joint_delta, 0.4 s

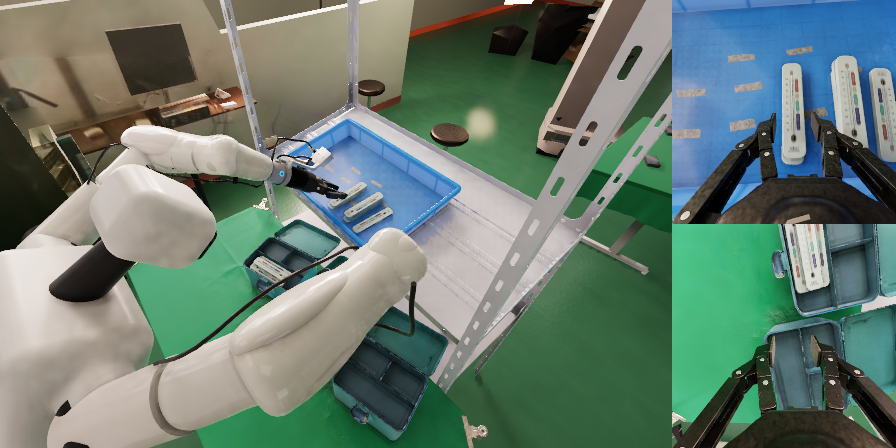R joints 155 -61 -139 43 -33 -91 -2, 419 -245 251, -1 24 -97, 100 6 0, 44. L joints -140 74 95 -75 117 66 -151, 720 122 329, 77 -6 -63, -7 -100 1, 44. Camera 178 -517 1047, 44 54 -72, 77 -64 0

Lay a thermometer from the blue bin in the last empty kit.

R500500500500500500500499 L523508506522514480503501
